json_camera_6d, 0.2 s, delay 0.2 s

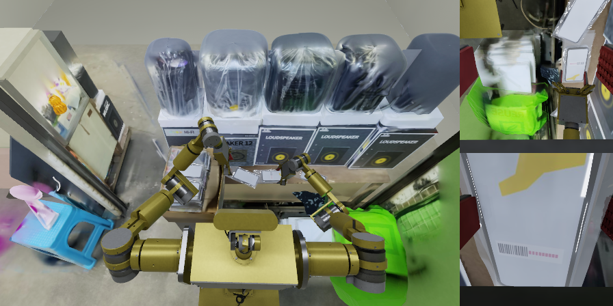R 315 155 1566, -23 36 90, 1 93 -37, 80. L 5 70 1199, 28 53 80, 5 -84 53, 81. Camera 1432, -2 -53 -85
{"right": {"position": [0.315, 0.155, 1.566], "rotation": [0.973, 0.076, 0.218, 0.010, 0.929, -0.369], "gripper": 0.080}, "left": {"position": [0.005, 0.070, 1.199], "rotation": [-0.958, 0.108, 0.265, 0.053, -0.844, 0.534], "gripper": 0.081}}

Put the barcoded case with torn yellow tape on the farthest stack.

{"right": {"position": [0.314, 0.151, 1.568], "rotation": [0.973, 0.071, 0.220, 0.018, 0.925, -0.380], "gripper": 0.083}, "left": {"position": [0.007, 0.072, 1.200], "rotation": [-0.958, 0.106, 0.265, 0.055, -0.842, 0.536], "gripper": 0.083}}
